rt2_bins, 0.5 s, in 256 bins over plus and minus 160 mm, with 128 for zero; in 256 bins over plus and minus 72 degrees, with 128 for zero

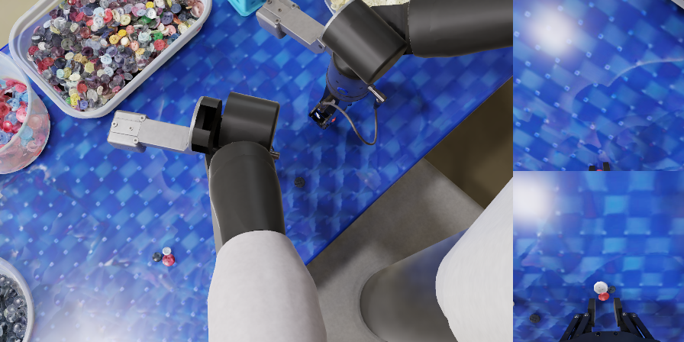R 264 -100 28, 0 0 -100, -9 -100 0, 23. L 298 67 11, -1 1 -100, 50 -86 -2, 9. Camera 140 196 953, 15 -17 -97, -73 -68 0

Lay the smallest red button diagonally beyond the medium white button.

0 128 128 128 128 128 128 174 128 127 128 128 128 128 243
